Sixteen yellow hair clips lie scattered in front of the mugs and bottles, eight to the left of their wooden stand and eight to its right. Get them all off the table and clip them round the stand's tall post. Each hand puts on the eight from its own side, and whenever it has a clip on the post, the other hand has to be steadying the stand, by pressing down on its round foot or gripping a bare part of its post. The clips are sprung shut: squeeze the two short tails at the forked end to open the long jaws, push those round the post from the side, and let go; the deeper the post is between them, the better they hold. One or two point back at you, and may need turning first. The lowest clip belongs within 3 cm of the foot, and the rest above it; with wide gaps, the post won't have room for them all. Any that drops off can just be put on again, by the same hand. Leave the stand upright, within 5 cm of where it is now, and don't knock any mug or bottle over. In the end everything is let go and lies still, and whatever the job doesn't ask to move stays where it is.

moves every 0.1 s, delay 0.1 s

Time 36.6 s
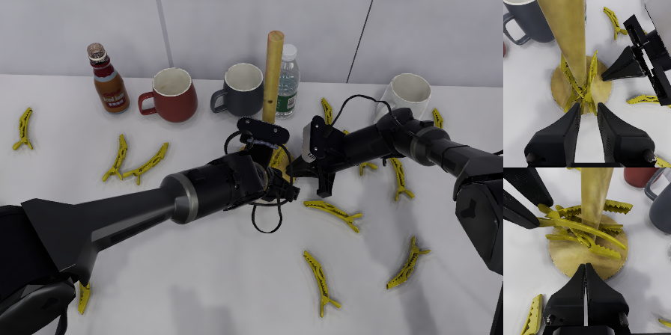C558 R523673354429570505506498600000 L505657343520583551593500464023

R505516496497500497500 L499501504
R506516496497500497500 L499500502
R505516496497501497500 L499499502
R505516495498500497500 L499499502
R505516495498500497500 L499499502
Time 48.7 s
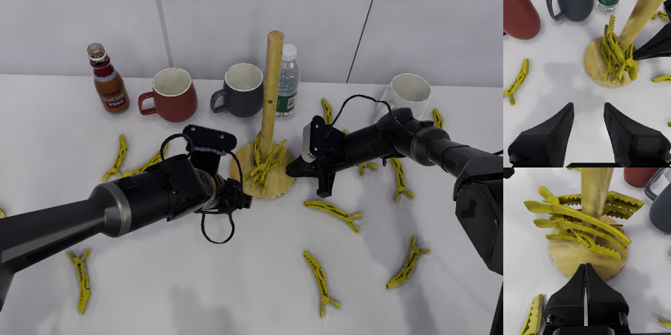C558 R523673354429570505506498600000 L482655335514587548596499473042

R505516495498500497500 L418507493501488500500
R505516495498500497500 L418507493501489501500
R505516495497500497500 L419508492500489501506
R505516495497500497500 L419508491500488500506
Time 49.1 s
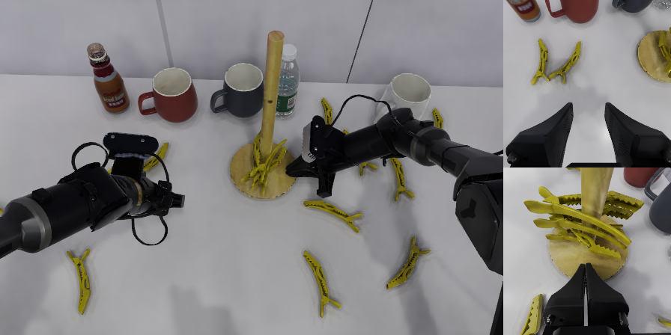C558 R523673354429570505506498600000 L453656333506587549599499488045

R505516495498500497500 L420508491500488500506
R505516495498500497500 L420508491500488500500
R506516495497500497500 L420508491500488500500
R505516496497500497500 L420508491500489500500
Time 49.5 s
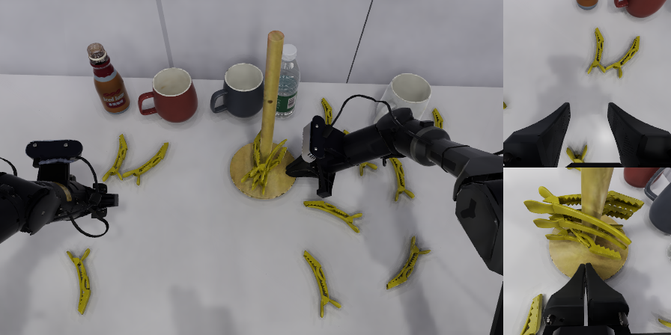C558 R523673354429570505506498600000 L425659331498587549600499504052

R505516495497500497500 L420507491500489501500
R505516495498500497500 L421508491500490501500
R505516495498500497500 L429509491499492501500
R505516495498500497500 L437506495500493501500
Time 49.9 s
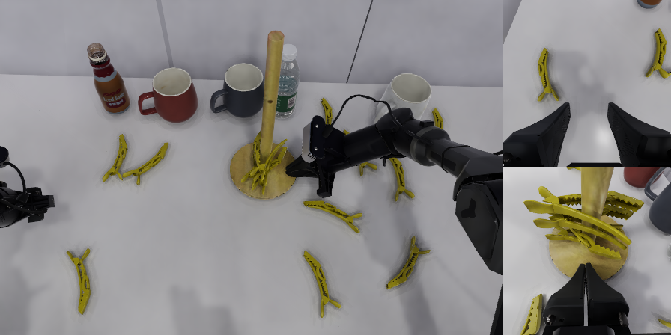C558 R523673354429570505506498600000 L399661328492588547598499518052

R505516495497500497500 L456504497500496500500
R505516495498500497500 L471503498
R505516495498500497500 L487503498
R505516495497500497500 L496503499
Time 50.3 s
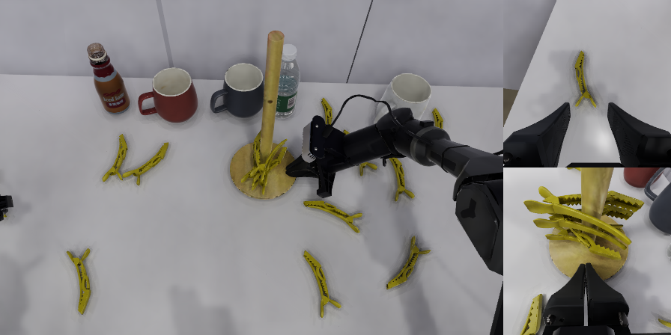C558 R523673354429570505506498600000 L384662328489587547597500523052

R506516496498500497500 L500503499
R505516496498500497500 L501502499
R505516495498500497500 L502502499
R505516495498500497500 L502502499
